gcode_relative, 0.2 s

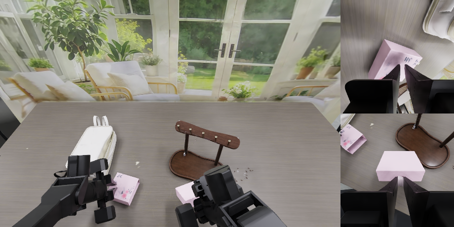R 282 -84 127, 50 26 -83, 40 -92 -5, 9. L 359 208 49, 51 -27 -82, 85 28 44, 8. Camera 67 -1 681, 73 2 -68, 3 -100 0

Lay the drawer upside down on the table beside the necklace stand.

T1 G91 G1 X6.3 Y29.8 Z-5.4 A7.0 B-16.4 C4.1 S6.8
T2 G91 G1 X1.7 Y0.1 Z2.0 A-0.2 B-0.6 C0.0 S8.0
